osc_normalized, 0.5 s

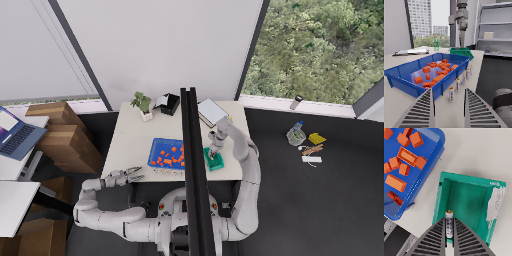R 537 -172 101, -10 16 -98, 47 -86 -19, 12. L 412 342 97, 40 -88 -27, -91 -41 0, 59. Camera -92 4 1378, 57 -2 -82, -1 -100 2

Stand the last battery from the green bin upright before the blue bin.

[-0.105, 0.160, 0.085, 0.459, -0.245, 0.137, 0.93, 0.000, 0.000, 0.000, 0.000, 0.000, 0.000, 0.01]
